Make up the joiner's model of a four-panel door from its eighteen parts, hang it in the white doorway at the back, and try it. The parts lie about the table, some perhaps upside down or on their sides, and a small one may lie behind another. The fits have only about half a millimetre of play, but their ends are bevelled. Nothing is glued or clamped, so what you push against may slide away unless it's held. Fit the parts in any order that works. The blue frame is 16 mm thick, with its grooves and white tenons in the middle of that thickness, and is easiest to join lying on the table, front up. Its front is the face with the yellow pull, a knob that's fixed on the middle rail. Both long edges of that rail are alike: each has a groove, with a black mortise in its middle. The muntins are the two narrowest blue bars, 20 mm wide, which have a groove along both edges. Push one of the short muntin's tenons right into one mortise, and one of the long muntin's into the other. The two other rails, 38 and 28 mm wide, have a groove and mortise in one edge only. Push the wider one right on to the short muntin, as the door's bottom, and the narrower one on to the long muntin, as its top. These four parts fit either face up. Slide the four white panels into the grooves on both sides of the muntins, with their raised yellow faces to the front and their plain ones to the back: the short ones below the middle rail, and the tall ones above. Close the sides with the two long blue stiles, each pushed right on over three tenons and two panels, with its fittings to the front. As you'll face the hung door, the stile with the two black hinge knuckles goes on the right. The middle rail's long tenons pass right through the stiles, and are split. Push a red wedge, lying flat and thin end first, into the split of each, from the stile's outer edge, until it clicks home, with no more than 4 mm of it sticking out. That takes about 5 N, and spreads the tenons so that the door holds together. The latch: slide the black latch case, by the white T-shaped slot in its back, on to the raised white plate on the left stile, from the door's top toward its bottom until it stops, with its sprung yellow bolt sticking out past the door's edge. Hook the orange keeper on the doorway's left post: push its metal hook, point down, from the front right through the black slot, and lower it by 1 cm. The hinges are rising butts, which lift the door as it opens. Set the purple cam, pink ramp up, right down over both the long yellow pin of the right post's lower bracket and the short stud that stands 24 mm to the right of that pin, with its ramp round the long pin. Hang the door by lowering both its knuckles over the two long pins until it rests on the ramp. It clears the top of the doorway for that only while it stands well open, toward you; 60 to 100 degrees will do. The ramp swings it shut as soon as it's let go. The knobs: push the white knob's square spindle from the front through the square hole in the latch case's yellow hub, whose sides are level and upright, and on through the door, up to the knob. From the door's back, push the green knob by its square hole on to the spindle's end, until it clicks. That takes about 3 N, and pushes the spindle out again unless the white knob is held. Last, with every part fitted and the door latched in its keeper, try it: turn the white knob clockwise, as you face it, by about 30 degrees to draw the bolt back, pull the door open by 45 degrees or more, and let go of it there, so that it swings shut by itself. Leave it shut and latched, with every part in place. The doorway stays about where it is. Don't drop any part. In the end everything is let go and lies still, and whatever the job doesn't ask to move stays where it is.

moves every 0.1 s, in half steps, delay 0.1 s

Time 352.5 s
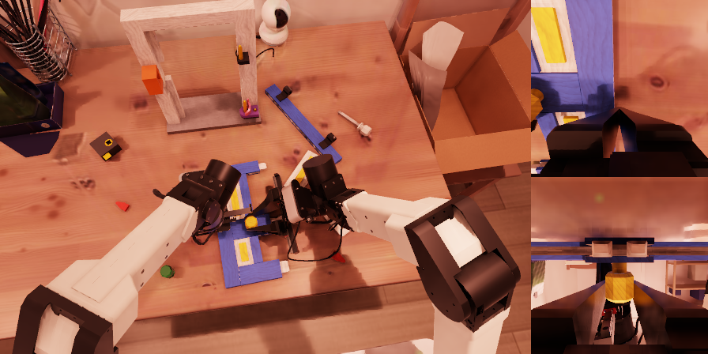C566 R491679301408534481520499402026 L471686303495598519402499480000

R511538508498510483490 L525500500500502491500
R511538508498510483490 L524502499500502491500
R511540508498510483490 L524500499500502491500
R511540508498510483490 L509500500500502496500
R511538508498510483490 L494498501500500500500
R511538508498510483490 L486476499
R511540508498510483490 L478456496500498496500
R511540508498510483490 L451452506498486496500
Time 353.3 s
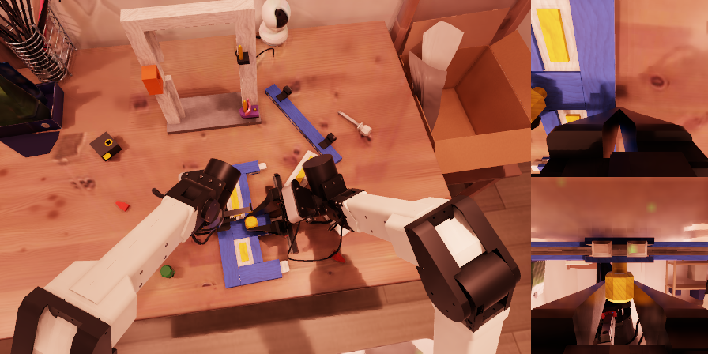C566 R491679301408534481520499402026 L472684303497598519402501479000

R511538508498510483490 L426462519494472501500
R511538508498510483490 L439482512493476504500
R511540508498510483490 L433494510493472504500
R511540508498510483490 L426500514490466503500
R511538508498510483490 L437500513492472502500
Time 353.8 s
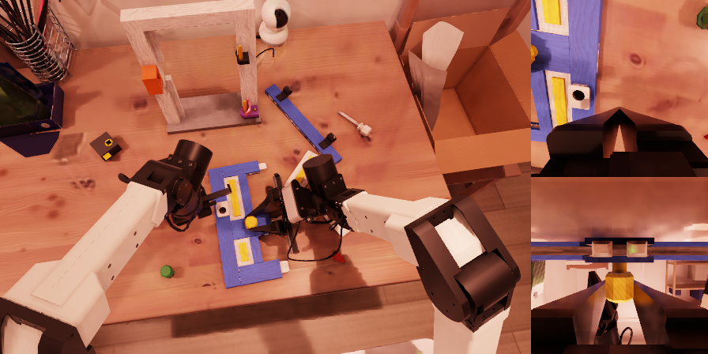C566 R491679301408534481520499402026 L462677307499599516407505464000

R511538508498510483490 L428500509492468502528
R511540508498510483490 L429498508492466502528
R511540508498510483490 L437500506493472504520
R511540508498510483490 L440500502493476504500
R511540508498510483490 L444500500492478502500
